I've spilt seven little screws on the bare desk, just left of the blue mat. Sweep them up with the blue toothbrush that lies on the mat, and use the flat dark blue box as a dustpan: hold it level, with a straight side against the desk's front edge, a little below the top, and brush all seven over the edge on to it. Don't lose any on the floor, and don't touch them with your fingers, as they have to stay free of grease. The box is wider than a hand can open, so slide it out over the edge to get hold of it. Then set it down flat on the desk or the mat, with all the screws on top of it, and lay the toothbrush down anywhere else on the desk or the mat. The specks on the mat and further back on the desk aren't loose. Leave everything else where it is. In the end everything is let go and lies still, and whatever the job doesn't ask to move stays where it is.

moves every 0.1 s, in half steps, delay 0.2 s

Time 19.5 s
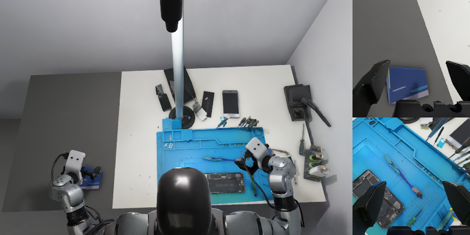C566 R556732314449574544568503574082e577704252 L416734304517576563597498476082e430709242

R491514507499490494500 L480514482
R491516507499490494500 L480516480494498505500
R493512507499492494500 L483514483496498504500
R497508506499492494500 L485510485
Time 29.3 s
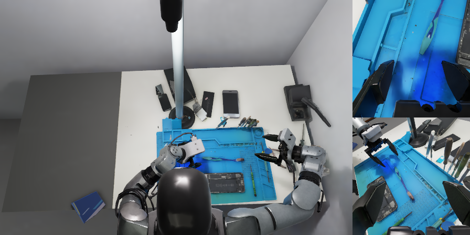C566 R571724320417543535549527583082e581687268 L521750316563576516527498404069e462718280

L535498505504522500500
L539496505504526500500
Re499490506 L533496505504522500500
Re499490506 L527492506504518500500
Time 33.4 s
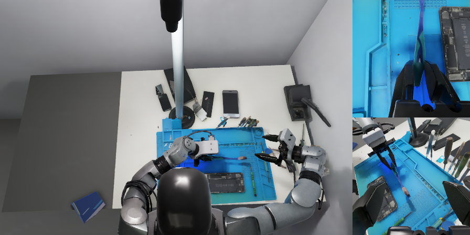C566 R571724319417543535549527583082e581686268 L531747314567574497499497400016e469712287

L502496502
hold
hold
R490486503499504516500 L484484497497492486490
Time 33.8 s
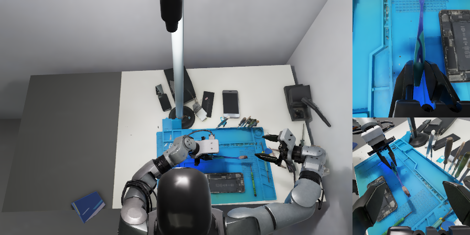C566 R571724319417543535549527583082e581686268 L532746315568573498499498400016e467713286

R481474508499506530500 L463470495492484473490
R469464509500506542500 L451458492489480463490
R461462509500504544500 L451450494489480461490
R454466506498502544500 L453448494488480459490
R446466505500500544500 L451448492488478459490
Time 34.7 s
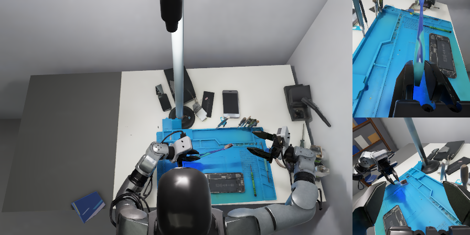C566 R557714322408506539537547580082e581688266 L515733312591540509519480404016e453721272

R416464503502496544500 L447452493489480461490
R414464501504496544500e489548487 L447456493489480461490
R440474499503498532500e489544487 L463470495494486474490
R440472499504498528500 L465470493494486474490
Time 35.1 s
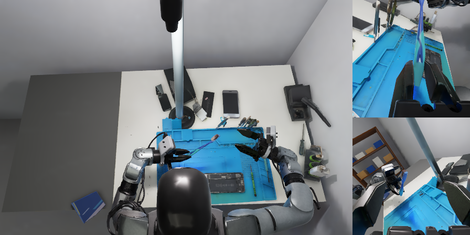C566 R543710323410482539524555580082e581692265 L506725312596519519525468408016e450724263

R434468502504496526500 L463470491492486473490
R434474498504496526500 L465474491490488475490
R434474498502496528500e474548498 L465474491490488475490
R425472496503496530500e466556499 L465474489490488475490
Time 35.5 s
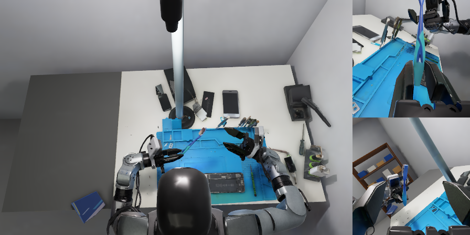C566 R532707323413468538514557581082e578699264 L500719312596505528528461412016e450725257

R427476494502496528500 L467478489488488475490
R427474492504496526500 L465476489490488475490
R423472493504496526500 L465476487488488475490
R419474491504494528500 L465476487490488475490
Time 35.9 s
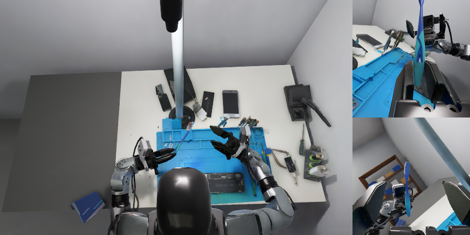C566 R521703324420454539505559580082e572707264 L494714311593492536529453416016e451726253

R417474489504494528500 L465476489490488475490
R415474487502494528500 L463476489488488473490
R417474487502494526500 L465476489488488473490
R423476487504494526500 L479488490490494483490
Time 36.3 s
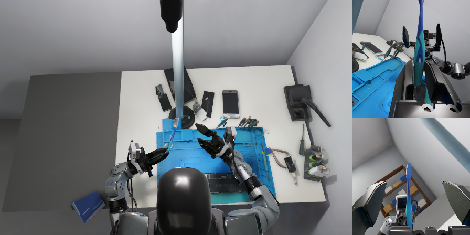C566 R507699324429440538493559581082e563714267 L487709310587480545528445421016e452726250

R433478488504496524500e432530506 L491498493493498493490
R441482487504496520500 L501506494
R451482486503496516500 L503506494
R465482489505496512500 L503506492
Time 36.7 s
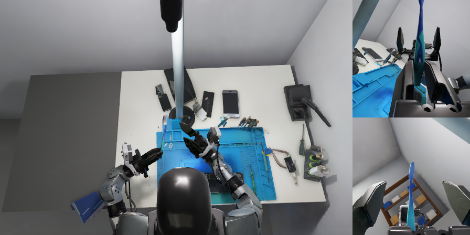C566 R496696323438431537484557580082e553719268 L483707310584475549527441424016e453727248

R467482487505496510500 L503506492
R469484485505494508500 L503506494
R471484484505494508500 L504504496
R471484484505494508500 L502502498
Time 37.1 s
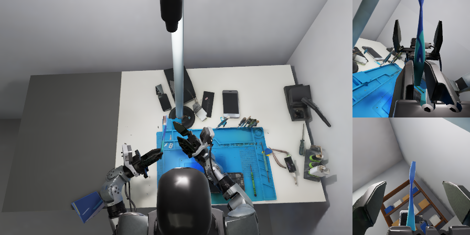C566 R492695324442428537482556581082e548720269 L484707310584475549526440424016e453727248

R471482484505494508500
R472482482505494508500
R474482482505494508500
R479484484505494506500
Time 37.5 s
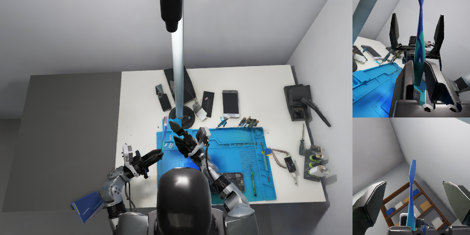C566 R489695324443427537480556580082e545721270 L484707309584475548526440424016e453727247

R483484483504494504500
R484486483504494504500
R484486483504494504500
R486486483506494503500
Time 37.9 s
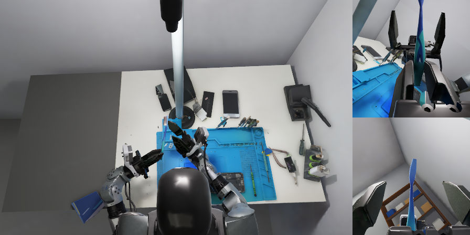C566 R488694324444426538480556580082e544721270 L484707309584475548526440424016e453727247

R486486483506494503500
R489488485504496504500
R493492491
R498494496
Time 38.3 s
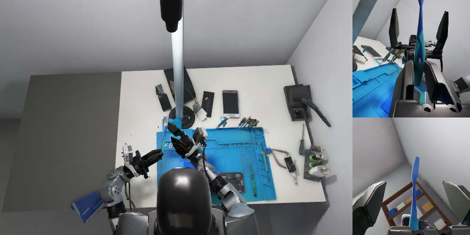C566 R487693322444425535478555581082e544721270 L484707309584476548526440424016e453727247

R500500500
hold
hold
hold
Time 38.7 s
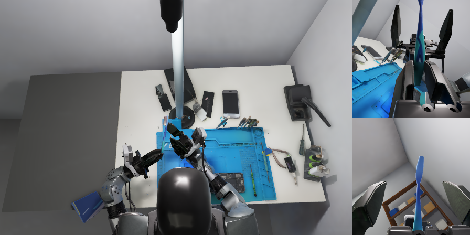C566 R487692322445424535477554581082e543721270 L484707309584476548526440424015e453727247

R494500503500498496460
R490500505497496494460
R484500505497494494460
R488498505497496494460
R492500505498498496462
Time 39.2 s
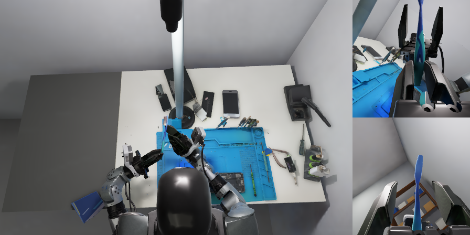C566 R485692322442426535477555580038e543721270 L484707309584476548526440424015e453727247

R496500502498498498478
R500498500500498500493
R500498500500498500493
R500498500502498500493
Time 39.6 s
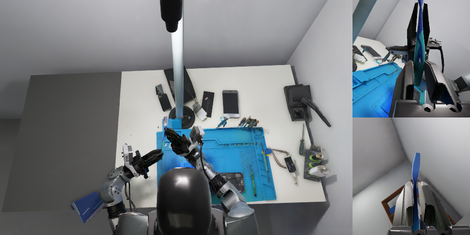C566 R484693323441427535477557579007e543720271 L484707309584475548526440424015e453727247

hold
hold
hold
hold
hold
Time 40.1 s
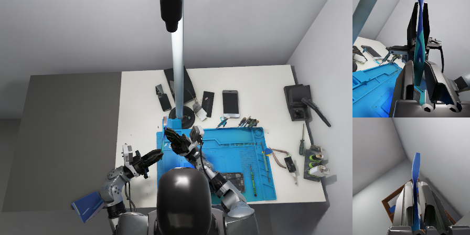C566 R484693323441427534477556579007e543720271 L484707309584475548526440424015e453727247

L500502500500500500540
L500502500500500500540
L500500500500500500535
L500500500500500500515
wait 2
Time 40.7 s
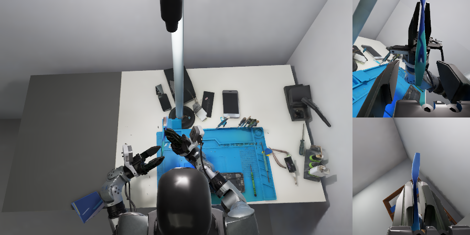C566 R484692322441427533476555580007e543720272 L484707309584476548526440425057e453727247

hold
hold
L484502497496492496500
L465504493491486491500
R496508496505498488493 L440504485487476485500
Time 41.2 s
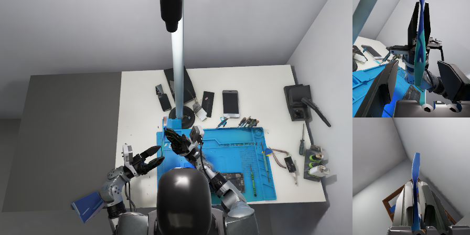C566 R484693323441427534477556580007e544720272 L483708309584476549526439425057e453727246

R493520491510494475493 L428504478486472481500
R491520487512492473493 L438502481489476485500
R486520481512490473493 L438504475491478485500
R488520483512492473493 L435510470489478485500
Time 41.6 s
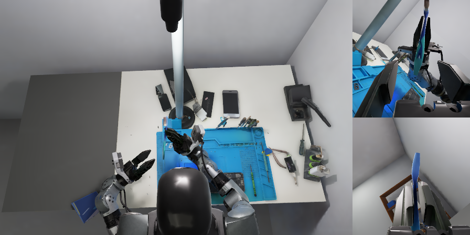C566 R485695322433433530481555581007e547719273 L473709306573474563531430435057e454726240

R490520483512492473493 L435514468486478483500
R488522483512492471493 L437516463486476483500
R488524483513490469493 L434518458486474483500
R491522485512492473493 L440518457487476485500
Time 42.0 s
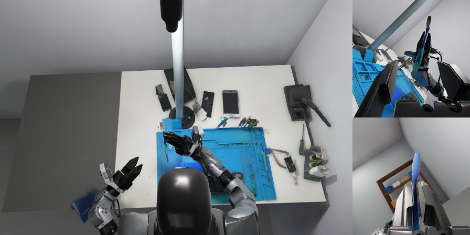C566 R483699320421443523486552584007e551717274 L463711301562473573532424444057e455724233

R493524485512492473493 L440518455487476485500
R491526485514492471493 L439522449486474483500
R493524487514492471493 L444524451486474483500
R493526487512492471493 L445526449486474483500
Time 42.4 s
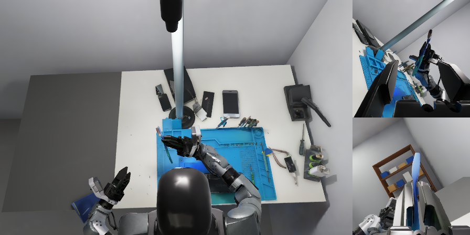C566 R482703318411456515491548587007e555715276 L453715293548475584532416456057e458721226

R495528486511492469493 L445528445487472485500
R495526488512494473493 L447526446487474485500
R493528489512494473493e508492505 L449528446485474485500
R493530489514494471493 L447532442485474485500
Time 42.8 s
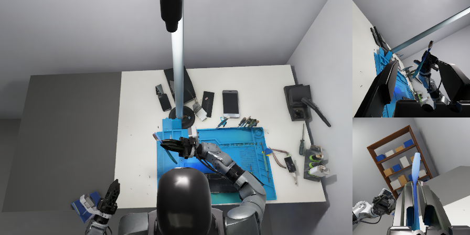C566 R482708315404472507495543590007e557712278 L444720285533478592529410467057e460718220

R495528490512494471493 L451532442485474485500
R499526494514494471493 L451534440485472485500
R495532488513492469493 L450538436483472485500
R497530490512494471493 L455536440483474485500
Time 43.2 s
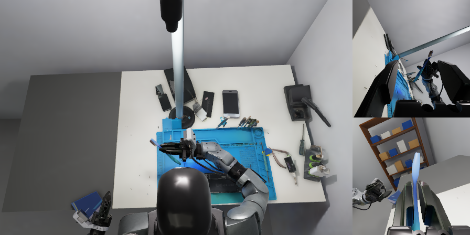C566 R481713313401489501497536593007e559709280 L437725276519482597524406478057e461716217

R497532490512494471493 L452540438481474486500
R497534492512494471493 L452542436481472486500
R497532492512494473493 L454540438481474488500
R497534492512496471493 L454544438481472488500e485480485
